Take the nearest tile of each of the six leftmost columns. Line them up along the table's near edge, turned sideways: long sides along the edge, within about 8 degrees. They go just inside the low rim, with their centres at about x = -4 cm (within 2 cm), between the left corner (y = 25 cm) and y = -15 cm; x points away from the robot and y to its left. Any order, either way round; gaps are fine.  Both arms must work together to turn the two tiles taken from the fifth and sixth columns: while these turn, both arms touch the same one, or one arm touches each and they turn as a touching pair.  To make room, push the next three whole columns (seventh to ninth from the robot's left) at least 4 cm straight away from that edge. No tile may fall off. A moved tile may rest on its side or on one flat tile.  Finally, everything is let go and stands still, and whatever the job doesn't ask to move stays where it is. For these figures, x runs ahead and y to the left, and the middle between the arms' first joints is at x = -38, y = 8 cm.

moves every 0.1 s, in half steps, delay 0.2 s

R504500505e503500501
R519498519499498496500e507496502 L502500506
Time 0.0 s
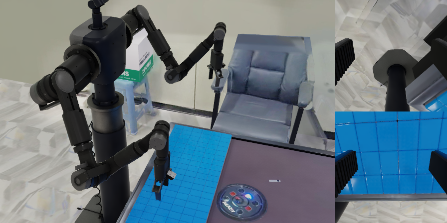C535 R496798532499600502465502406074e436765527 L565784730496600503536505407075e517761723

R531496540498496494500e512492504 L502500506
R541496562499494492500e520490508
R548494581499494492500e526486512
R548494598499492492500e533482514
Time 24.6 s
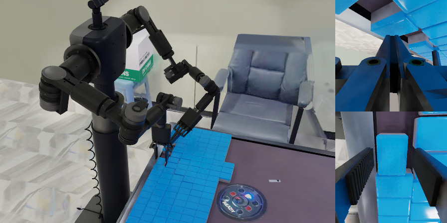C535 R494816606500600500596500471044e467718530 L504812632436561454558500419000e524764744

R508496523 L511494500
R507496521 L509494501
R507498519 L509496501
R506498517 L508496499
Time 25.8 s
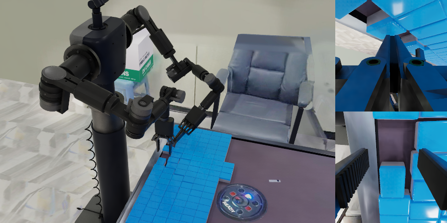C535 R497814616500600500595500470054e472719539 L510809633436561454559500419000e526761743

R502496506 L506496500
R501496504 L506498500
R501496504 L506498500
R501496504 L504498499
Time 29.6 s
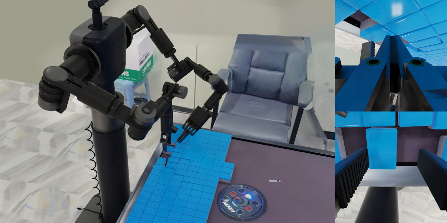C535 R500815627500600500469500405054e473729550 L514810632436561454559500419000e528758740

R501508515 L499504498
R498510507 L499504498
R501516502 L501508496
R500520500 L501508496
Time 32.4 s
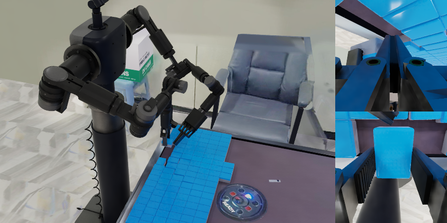C535 R499810630499600500471500404036e475728553 L510811628437561453559499420000e526760740

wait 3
R502498499500490500490 L498498505
R502498499500480500490 L496494508
R502500499500464500490 L496498512
R501500497498452501490 L494502513
R503500497497444499490 L493504515
R504498501499438498490 L493502515
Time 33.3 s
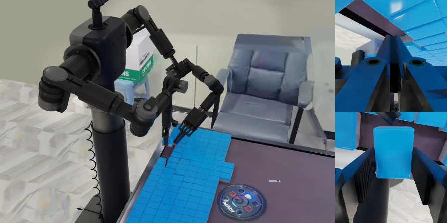C535 R499809631499600500488500401036e475727553 L510810630437562453560500420000e526761741

R502498499500436500490 L490502514
R501500497500434500490 L490504512
R503500497500434500490 L490504512
R504498499500434500490 L490502514
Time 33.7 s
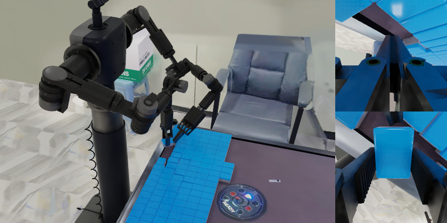C535 R499810630499600499541500409036e476724553 L508811634437562453559500420000e525762745

R502498499499438498490 L492500513
R503498501499440498490 L492502513
R503498501500446500490 L491502512
R502500499500454500490e499502498 L493502509
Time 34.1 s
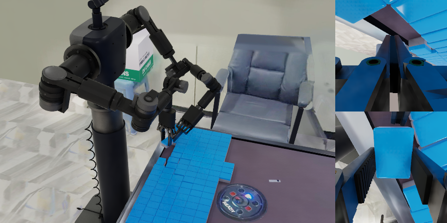C535 R499810629499600499580500440035e476721553 L507811636437562453559500419000e525763748

R503500501502468499490e499504498 L494502506
R501500502503482501490 L495500504
R496486482500492500490 L502488518
R490474467 L510476533
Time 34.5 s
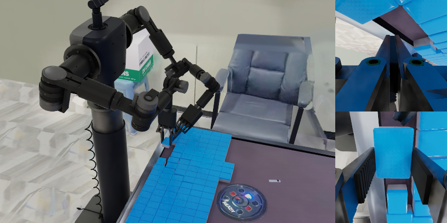C535 R500810629499600499595501468036e476720552 L505811638437562454559500419000e524764750

R495484474 L509486524
R501496491 L505500507
hold
hold
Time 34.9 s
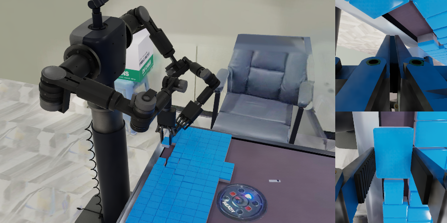C535 R499807625500600500595500470035e476718548 L505808642436561454559500419000e525764753

hold
R497508492 L501504504
R493518486 L503508508
R495514487 L503506508
R493514487 L503506508
R493518486 L503510508
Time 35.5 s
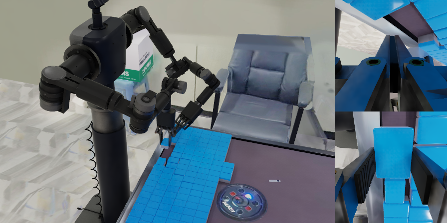C535 R498808624500600500595500470036e475719547 L505809642436561454559500419000e525764754

R494514489 L502508506
R496514489 L502506506
R495518485 L501508510
R493514487 L500508506
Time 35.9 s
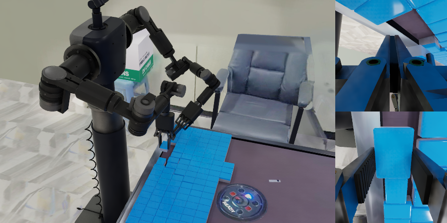C535 R497811622500600500595500470036e474720545 L506810643436561453558499419000e524764755

R493514487 L502508506
R493518486 L503510509
R495520487 L502512512
R499520490 L504512511
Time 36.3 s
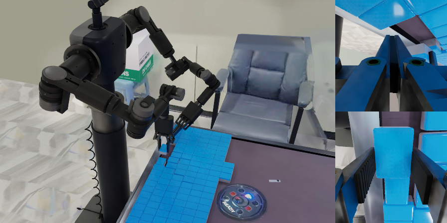C535 R496814619500600500595500469036e473722542 L506811645436561453558499419000e524765756

R497520492 L503510509
R498518494 L503510509
R506512494 L499514504
R516506492 L500516500
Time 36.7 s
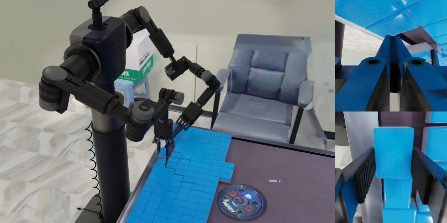C535 R495818618500600500595500470036e472724541 L507813647436561454558499419000e523765757

R509508495 L497508491
R499512496 L494498483
R496510499500500500509 L492498477
R496506499 L491502474
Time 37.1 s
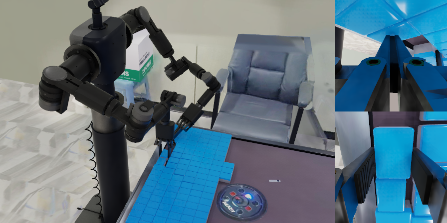C535 R497820616500600500595500470036e471724541 L507815647436561453559500419000e523766758

R496502501 L494500483
R498502501500500500514 L494500483
R500502500500498500507 L492500477
L494500483
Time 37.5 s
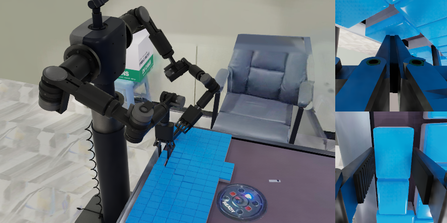C535 R497821616500600500595500470038e471725540 L506815642436561453559500419000e523766754

R498478501 L503488514
R496454501 L511476536
R507466513 L515486537
R512488521 L513500529
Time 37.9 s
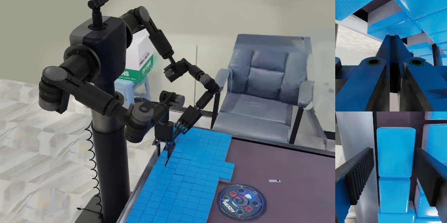C535 R496819617500600500596500471044e471724541 L505814642436561454559500419000e523766753

R510496528 L510502528
R509496526 L508502527
R507496525 L509502524
R508496523 L508504523
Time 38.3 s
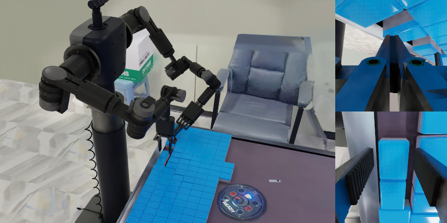C535 R498815621500600500596500470044e473722544 L507813648436561453559500419000e524765758

R507496521 L507504521
R507498519 L505502520
R504498518 L504502518
R505498515 L505502515
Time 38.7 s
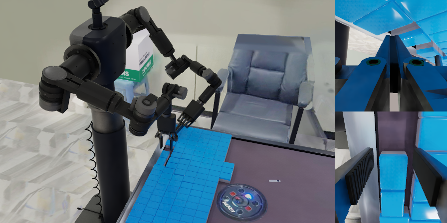C535 R499815625500600500596500470044e475722548 L509813652436561453559500419000e524765762

R505498513 L505502513
R507486525500500500512 L508488527
R511474536500500500512 L513476542
R509482526500546500509 L512486528
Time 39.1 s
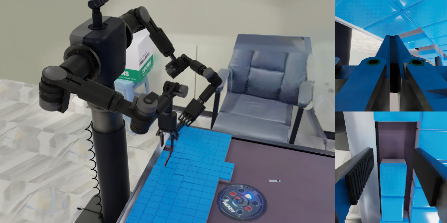C535 R500814628500600500595500470045e476722551 L510813656436561453559500419000e524765765

R503494509500590500500 L505498509
R499500503500596500500
R498500501500596500500e491534503
R498500501500598500500e488538502
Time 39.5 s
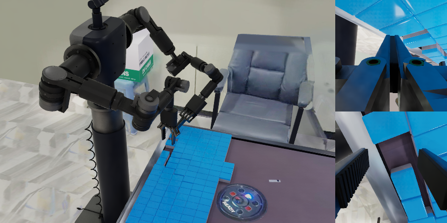C535 R502811632500600500573500431054e477723556 L512811661436562454559500419000e524764769

R498502505503600501500
R497502503503598501500
R496502501500596500500
R499502503500554500500
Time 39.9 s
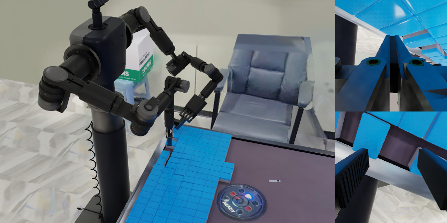C535 R502811632500600499512499401054e475729556 L512811661436562454559500419000e524764769

R499500503503508501500
hold
hold
hold
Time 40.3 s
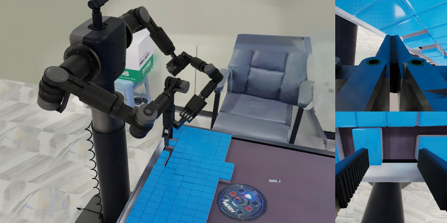C535 R502811632500600500470500405054e474732557 L512811661436562454559500419000e524764769

hold
R503506509
R507512519
R506514523
R506514523
R506514521
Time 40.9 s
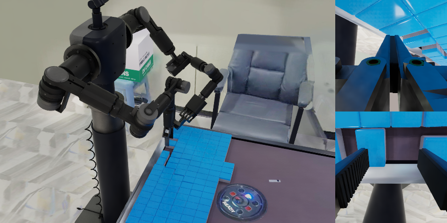C535 R503812634499600500469500405054e474733559 L512811661436562454559500419000e524764769

R506512521
R506512523
R506512523
R502516512
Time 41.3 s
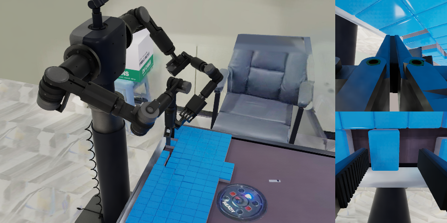C535 R505815639499600500469500405054e474734563 L512811661436562454559500419000e524764769

R499518504
R498518501
R498516501
R500516500500500500488
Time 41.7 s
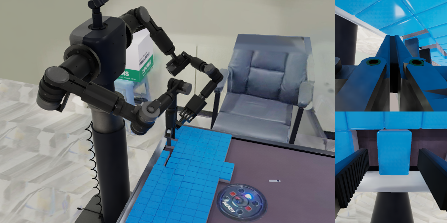C535 R505818641499600500469500405054e474735566 L512811661436562454559500419000e524764769

R499514498500500500488
R497508499498500501476
R498502501498500501485
R500488500500500500491e497504499
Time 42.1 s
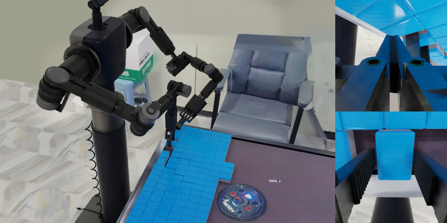C535 R505821641499600500469500405038e474737566 L512811661436562454559500419000e524764769

R499474496500500500491e500500494
R498468494502500499491
R497464491
R497476486
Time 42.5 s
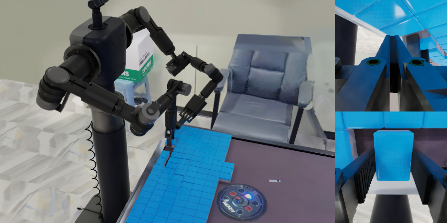C535 R505819641500600499470499405036e474737566 L512811661436562454559500419000e524764769

R499490485
R497498486
R498498488
R498496488
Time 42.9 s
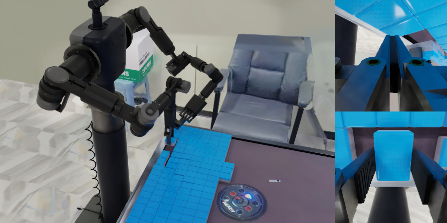C535 R504814639500600500470500405036e474735564 L512811661436562454559500419000e524764769

R499496490
R499498492
R497498492
R497498492
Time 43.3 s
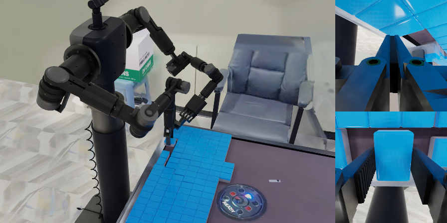C535 R504814636500600500470500405036e474735561 L512811661436562454559500419000e524764769

R500498494
R500498494
R500498494
R499498496
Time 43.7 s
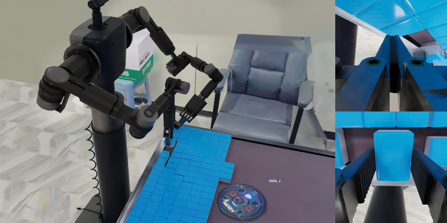C535 R503814635500600500470500405036e473735560 L512811661436562454559500419000e524764769

R498498494
R498498494
R500498494
R501498496
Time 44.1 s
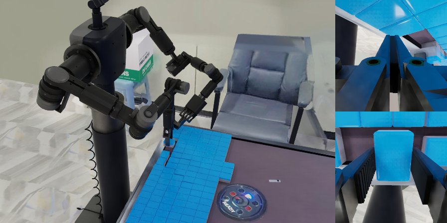C535 R503813634500600500470500405036e473735559 L512811661436562454559500419000e524764769

R501498496
R499500496
R499498496
R498498494
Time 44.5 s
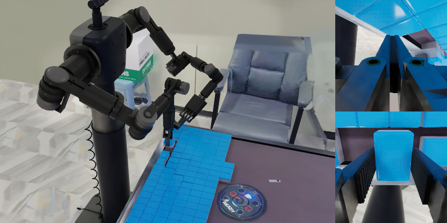C535 R503813633500600500470500405036e473735558 L512811661436562454559500419000e524764769

R501500496500456500490
R500500500500410500490
R501498497499402498490
R503498497499402498490
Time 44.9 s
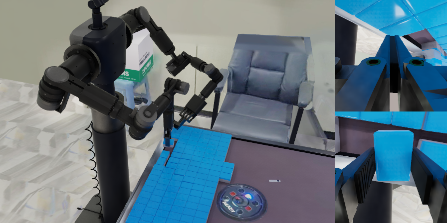C535 R502812632500600500495500400036e473733557 L512811661436562454559500419000e524764769

R503500497498402501490
R503500497498402501490
R502498499499402498490
R501498497499402498490
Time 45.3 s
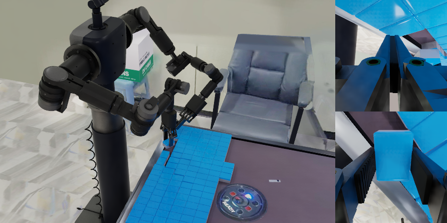C535 R502813632499600500567500426035e475728556 L512811661436562454559500419000e524764769

R501498497500446500490
R503500497500492500490
hold
hold
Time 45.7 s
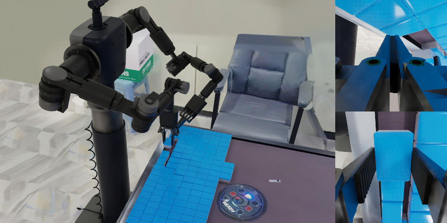C535 R502812632500600500596500470035e476724555 L512811661436562454559500419000e524764769

hold
R496510499 L498506494
R491522499 L497510491
R491518499 L497508492
R494514496 L497510491
R500516494 L496512489
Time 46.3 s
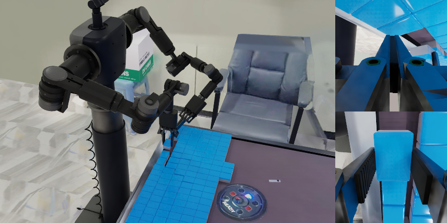C535 R501815632500600500595500470035e476725555 L511811660436562453559500419000e524764768

R500518494 L495514487
R498518494 L495514487
R502512495 L495514491
R511506494 L497514497
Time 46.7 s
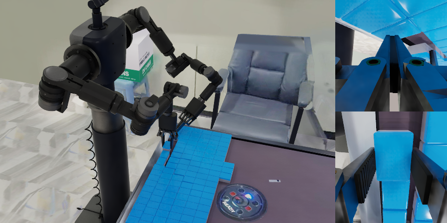C535 R500818631500600500595500470035e475727554 L511814658436562453559500419000e524765766

R505508496 L497506491
R497512499 L494500483
R494510500500500500509 L492500477
R496506499 L492500473
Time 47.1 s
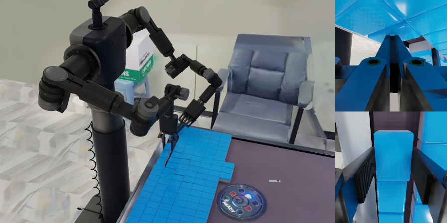C535 R501820630500600500595500470036e475728554 L510815656436561453559500419000e523765765

L494502483
R498502501500500500514e496512501 L494500483
R498500501500500500507e496514501 L493500475
R499500503 L493500481
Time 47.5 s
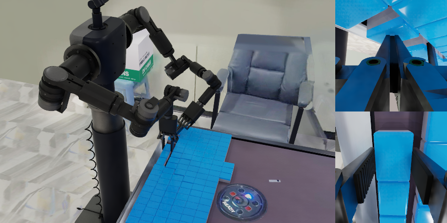C535 R501821630500600500595500470037e475729554 L509815651436561453559499419000e523766761

R500500500 L500500500
L500500500
L505506509
L501502508
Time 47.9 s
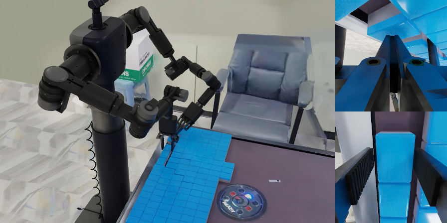C535 R501821630500600500595500470044e474730554 L508815649436561453559500419000e523766759

L501502504
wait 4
R501476502 L503486508
R501454502 L504474518
R507466513 L508484523
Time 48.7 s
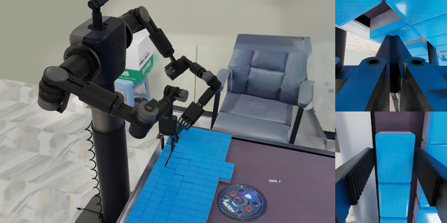C535 R501821630500600500595500470043e474730554 L508815650436561453559500419000e523766760

R510488522 L509498526
R509496526 L510502528
R509496526 L509500526
R507494525 L507500525
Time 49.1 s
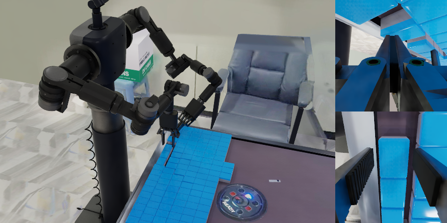C535 R502815633500600500595500470043e476727556 L510812655436561454559500419000e524765764

R506494523 L508502523
R507496521 L507502521
R507498519 L506500517
R503498516 L505500515
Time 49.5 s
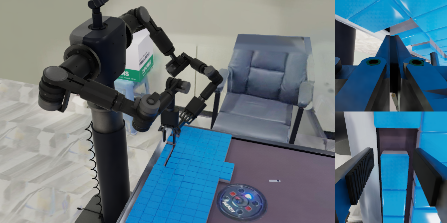C535 R503815638500600500595500470043e477727561 L511813660436561453559500419000e524764768

R503496516 L505500515
R505498513e498512513 L504500511
R504496511500500500512e498512511 L504498511
R500496511501500502512 L501498510
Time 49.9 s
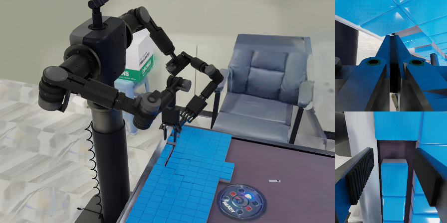C535 R504814641500600500595500470043e477727564 L512813663436561453559500419000e524764771

R501494508500500500509 L503498509
R503494508 L503496508
R503494508 L503496508
R502496506 L502496506
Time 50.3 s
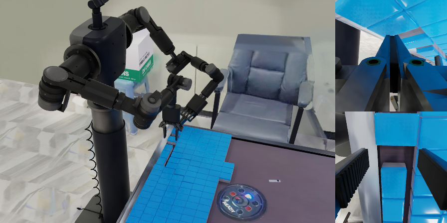C535 R505813642500600500595500470054e477728566 L513812665436561453559500419000e524764772

R502496506 L502498506
R502496506 L502498506
R501496504 L502498506
R501498504 L501498504
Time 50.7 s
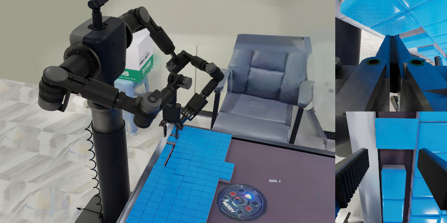C535 R505812643500600500595500470054e477727568 L513812666436561453559500419000e524763773

R501498504e497510503 L501498504
R501496504e497510503 L501496504
R498498507 L501498504
R500498506 L501498504
